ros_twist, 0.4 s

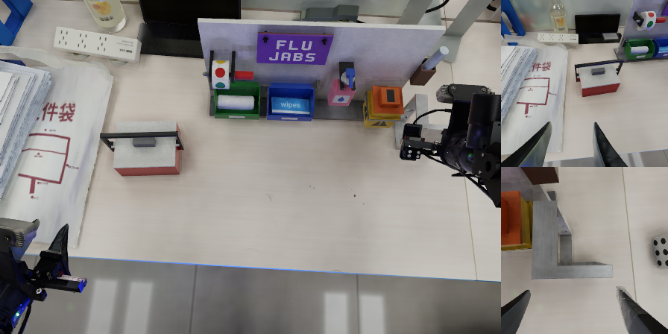R 444 -311 104, 49 -3 -87, -5 -100 0, 87. L 236 295 206, 86 -8 -50, -9 -100 1, 40. Camera 162 13 759, 31 1 -95, 5 -100 1

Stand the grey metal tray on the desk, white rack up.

right_twist: {linear: {x: 0.044, y: 0.000, z: -0.074}, angular: {x: 0.00, y: 0.00, z: 0.00}}
right_gripper: {position: 0.087}
left_twist: {linear: {x: 0.000, y: 0.000, z: 0.000}, angular: {x: 0.00, y: 0.00, z: 0.00}}
left_gripper: {position: 0.040}
